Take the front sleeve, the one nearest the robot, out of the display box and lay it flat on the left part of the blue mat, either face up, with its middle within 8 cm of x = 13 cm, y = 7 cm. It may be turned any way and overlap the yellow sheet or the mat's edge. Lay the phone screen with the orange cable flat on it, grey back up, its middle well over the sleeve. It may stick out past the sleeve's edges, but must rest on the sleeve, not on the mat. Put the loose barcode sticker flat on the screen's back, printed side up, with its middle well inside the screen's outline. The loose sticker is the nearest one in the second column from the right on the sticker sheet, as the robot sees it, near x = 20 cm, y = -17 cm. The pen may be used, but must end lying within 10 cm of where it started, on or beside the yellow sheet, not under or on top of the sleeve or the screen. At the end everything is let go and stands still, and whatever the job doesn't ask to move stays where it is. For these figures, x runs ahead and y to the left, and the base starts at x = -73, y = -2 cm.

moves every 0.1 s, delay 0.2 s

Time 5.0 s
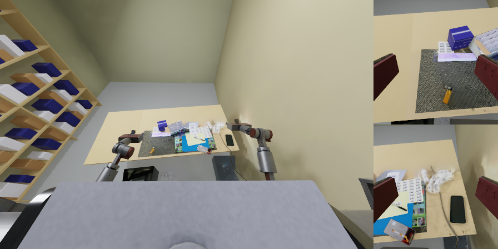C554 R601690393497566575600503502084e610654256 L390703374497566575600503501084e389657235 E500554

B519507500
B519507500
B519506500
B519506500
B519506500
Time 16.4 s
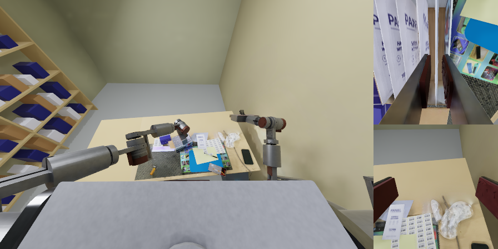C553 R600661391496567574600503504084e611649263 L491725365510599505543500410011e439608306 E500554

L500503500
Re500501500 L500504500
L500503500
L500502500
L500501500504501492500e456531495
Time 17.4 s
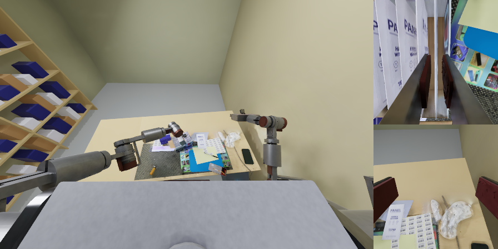C553 R598659394497567575600503502084e607649266 L489725369524597510541499409011e417621309 E500554

hold
L500505500
L500510500
L500510500
L500509500e512508489
L500510500e514508488
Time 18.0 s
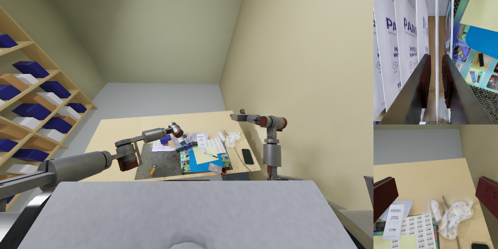C553 R598659394497567575600503502084e607649266 L490728370523597510540500408011e419621308 E500554

L502512498
L500500500
L500500500
L496505501
hold
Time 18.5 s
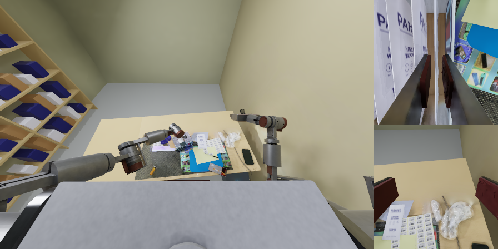C553 R598659394497567575600503502084e607649266 L490730370524597511540500408011e423622306 E500554

hold
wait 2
L500499499
hold
L500500500
L500500499
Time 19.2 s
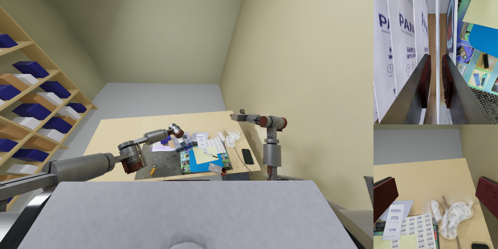C553 R598659394497567575600503502084e607649266 L490730370524596511540500408011e423622306 E500554

L501499498e501507493
L501500498e504506493
L498503500
L501502500
L501501500
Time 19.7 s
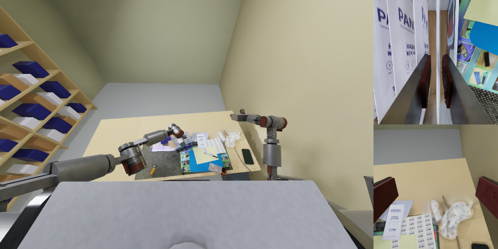C553 R598659394497567575600503502084e607649266 L489731369523597510540500408011e423624304 E500554

L500501500
L500502500
L500502500
L500502500
L500502500
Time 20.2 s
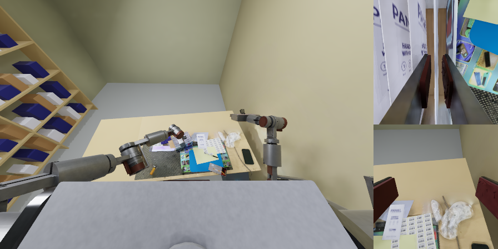C553 R598659394497567575600503502084e607649266 L489733369523597510540500408011e425623304 E500554

L501501500
L501502500
hold
L500501501
L500501501
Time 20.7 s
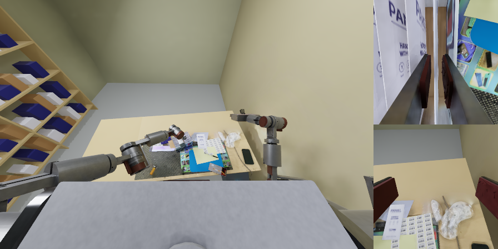C553 R598659394497567575600503502084e607649266 L489734369523597510540500408011e426623304 E500554

L500501500
L500502500
L500502500
L501501500
hold
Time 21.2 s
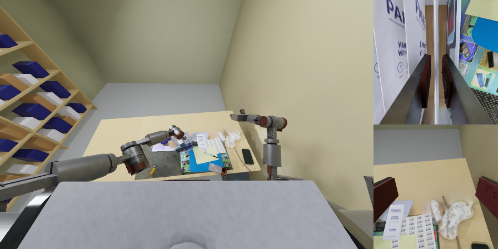C553 R598659394497567575600503502084e607649266 L489735369523597510540500408011e427622305 E500554

hold
hold
hold
L500500500500499500489
L500500500500499500489
hold
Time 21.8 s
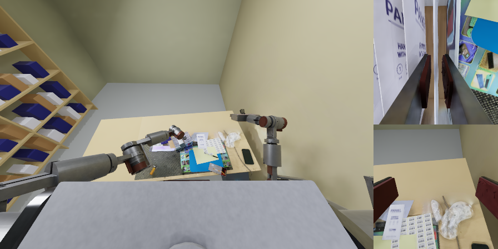C553 R598659394497567575600503502084e607649266 L490735369524597510540500409004e427622305 E500554

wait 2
L500493501
L500485501
L498477499
L498470499
L499465500
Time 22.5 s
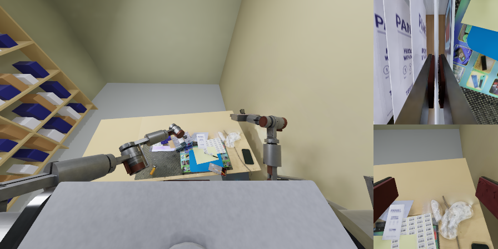C553 R598659394497567575600503502084e607649266 L491728369524596510541499409003e423624304 E500554

L499462500
L500463499
L500466498
L504471491
L507474484e499509491
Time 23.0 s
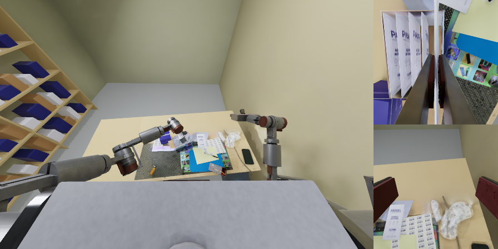C553 R598659394497567575600503502084e607649266 L490708369524597510541499409003e414626304 E500554

L505486490e502507492
L501498497
hold
hold
L504504496499499498498e500503497
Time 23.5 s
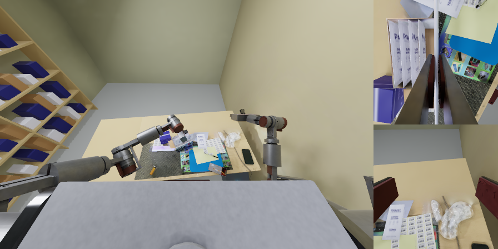C553 R598659394497567575600503502084e607649266 L492702365524597510541500409003e413629301 E500554

L517514484495496491498e500510489
L532524470489491483497e501519478
L542529460484486476498e502526468
L547529456482480471498e501530458
L544528459480474470498e501531451
L535527467480469471498e502529446
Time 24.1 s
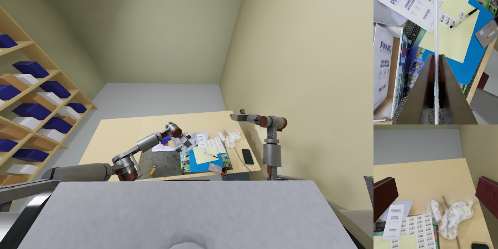C553 R598659394497567575600503502084e607649266 L509713350555583500553465423003e414638289 E500554

L522527475479465474498e503526443
L505531481479464478498e503521443
L492534486482465483498e502516447
L483534488484469489498e502511455
L481529490488476493498e502507466
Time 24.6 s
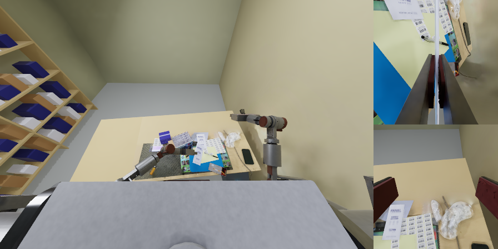C553 R598659394497567575600503502084e607649266 L518728338581554522558420482003e415650263 E500554

L487518492493487496498e501504480
L495507496497495499498e501501492
hold
hold
hold
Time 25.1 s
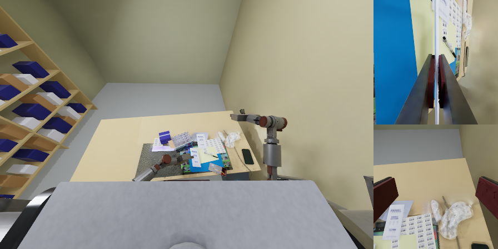C553 R598659394497567575600503502084e607649266 L512737335578552535553416506003e415653251 E500554

hold
L500503500
L500506500
L500508499e491500513
L500508501e490499516
L499508501
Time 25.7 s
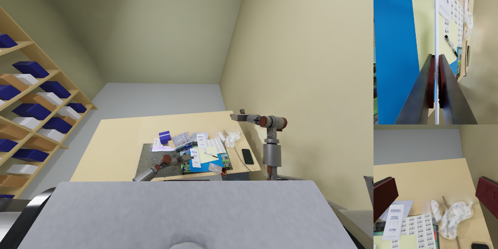C553 R598659394497567575600503502084e607649266 L514738334578552534553415506003e415652252 E500554

L499507501
L500505500
L500503501
L500502500500500500540e495499508
L500501500500500500540e494500507
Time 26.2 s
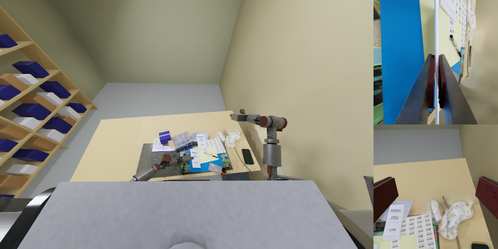C553 R598659394497567575600503502084e607649266 L512742334578552535554416506003e413652257 E500554

L500500500500500500536
L500500501500500500514
hold
hold
hold
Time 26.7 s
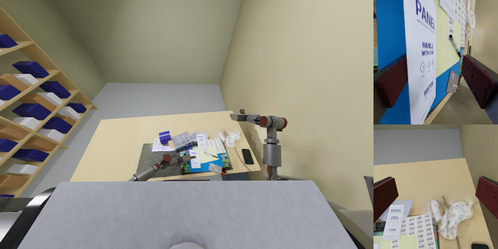C553 R598659394497567575600503502084e607649266 L513742334578552534553416506054e412652258 E500554

hold
L494500499
L489500499
L487500498
L487500498
L488499498e482502502
L488498498e480501503
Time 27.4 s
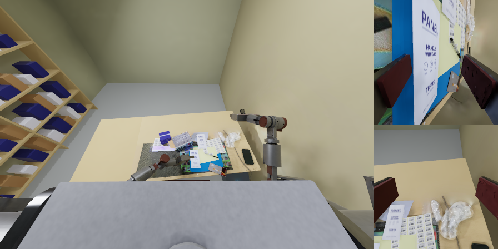C553 R598659394497567575600503502084e607649266 L508741335578551535553415506054e407653256 E500554

L485492499
L484485498
L482479497
L481475497
L473471497501502504529
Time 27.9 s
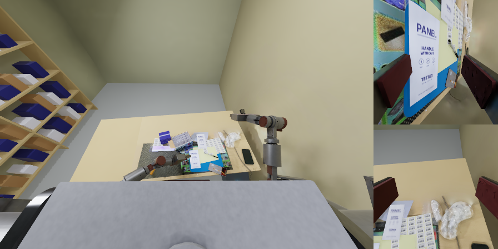C553 R598659394497567575600503502084e607649266 L500734335578551535552415507054e395654253 E500554

L466469495500503507529
L464469495500503508511
L464469495500503508500
L465467496501503508500
L465468496500503507500
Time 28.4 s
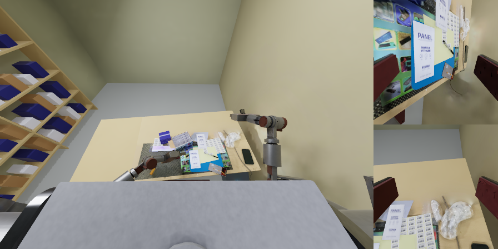C553 R598659394497567575600503502084e607649266 L484716332574559531561421504083e383654242 E500554

L464468495499503507500
L464468496500503508500
L465467496500503508500
L465467496500503507500
L480482499500502504500
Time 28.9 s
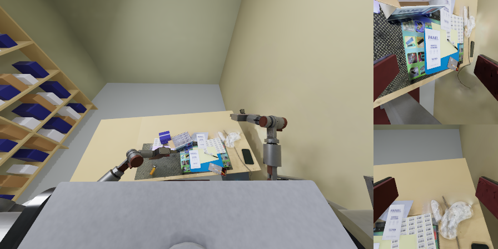C553 R598659394497567575600503502084e607649266 L465698329567569526572430501083e371651240 E500554

L495497500
hold
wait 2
R495508496498498498500e500501498
R483531487493492494500e500503493
R468560472487484489500e500505487
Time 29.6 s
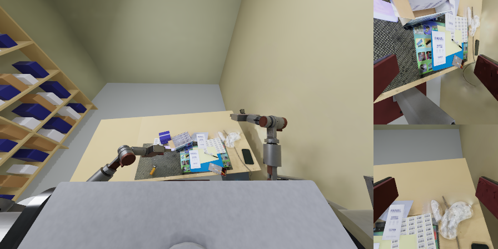C553 R598660393497567574600502502084e607649264 L459694330564572526575434500083e366650242 E500554

R458584454482477486500e500507480
R454597436479471484500e500507477
R456603419477467483500e500507474
R462603406476465483500e500507474
R471594398476465485500e501506474
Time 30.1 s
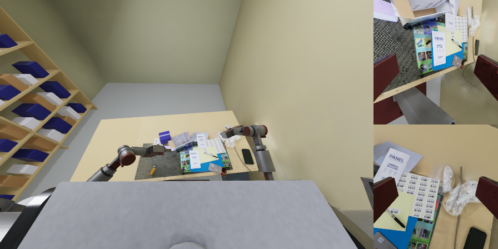C553 R577704366491589544585483551084e608652256 L459694330564572526575434500083e366650242 E500554

R481580398478468488500e501504476
R491563409481473490500e502503479
R497544429485479493500e501502485
R499524457491488497500e501501491
R500509484497496499500e501501496
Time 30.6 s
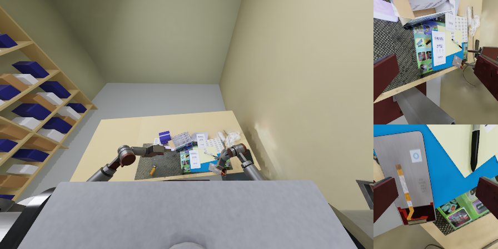C553 R568744316500600503541497591084e608654245 L459694330564572526575434500083e366650242 E500554

R500502497
hold
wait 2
R499504500
R498508500500499500500
R498509500
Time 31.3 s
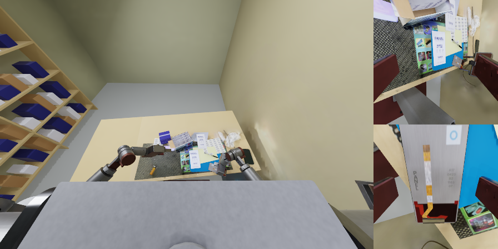C553 R567747312500600500538500593084e608654243 L459694330564572526575434500083e366650242 E500554

R498509500500499500500
R499508500
R499506500
R499504500
R500504500
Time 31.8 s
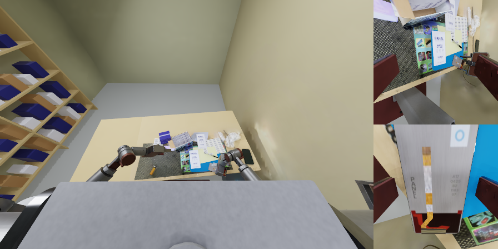C553 R567751312500600500536500593084e607654244 L459694330564572526575434500083e366650242 E500554

R500503500
R500502500
R500501500500499500481
R500500500500499500481
R500500500500500500492
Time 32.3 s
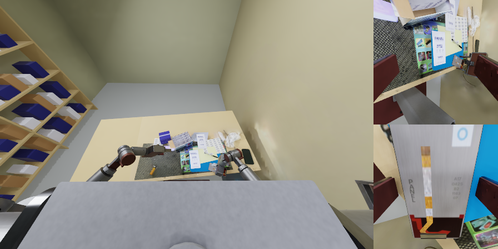C553 R567753312500600500536500593073e607654244 L459694330564572526575434500083e366650242 E500554

R500501500500500500494
R500501500500500500494
R500500500500500500494
R500494500500500500504
R500488500
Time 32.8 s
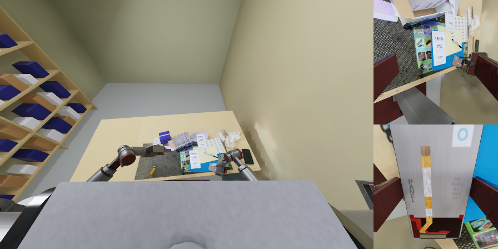C553 R567753312500600500536500593072e607654244 L459694330564572526575434500083e366650242 E500554

R501479500
R501471500
R500482500
R500496500
hold
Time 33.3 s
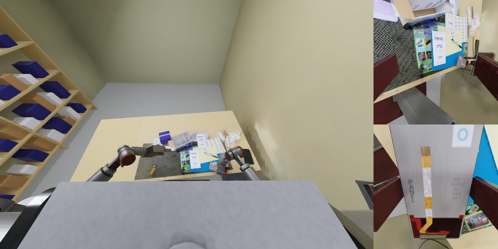C553 R566742313500600501535499594072e608654243 L459694330564572526575434500083e366650242 E500554

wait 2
R499501501500501500500e498500501
R495502505500505500500e494501505
R490503511500509500500e489501510
R485504516501513500500e483501513
R480505518501517500500e479500516
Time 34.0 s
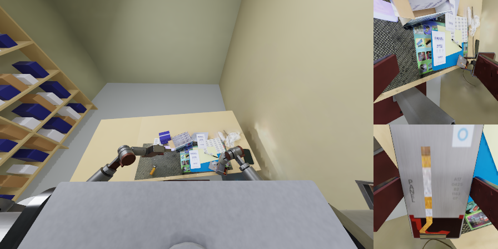C553 R564744314500600500542500591072e605654245 L459694330564572526575434500083e366650242 E500554

R475505520500519501500e475499520
R471503523500520501500e471497522
R468503523500522501500e468496523
R465502521500523501500e467494524
R463500520500522500500e467492524
